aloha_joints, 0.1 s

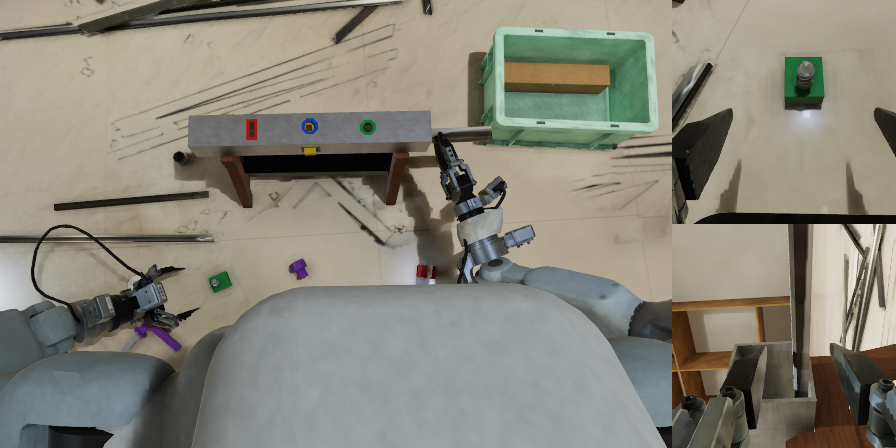R joints -51 40 -53 84 153 26 -60, 414 -176 230, 94 34 0, 0 0 -100, 44. L joints 58 -18 54 -75 -27 -38 10, 150 335 63, 27 -65 -71, -92 -38 0, 89. Camera 101 26 1196, 16 0 -99, -2 -100 0
[1.013, -0.310, 0.942, -1.305, -0.477, -0.664, 0.170, 0.88, -0.883, 0.697, -0.925, 1.470, 2.676, 0.455, -1.055, 0.43]

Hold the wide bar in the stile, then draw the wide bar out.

[1.014, -0.310, 0.941, -1.305, -0.477, -0.664, 0.170, 0.88, -0.874, 0.705, -0.923, 1.459, 2.673, 0.448, -1.044, 0.44]
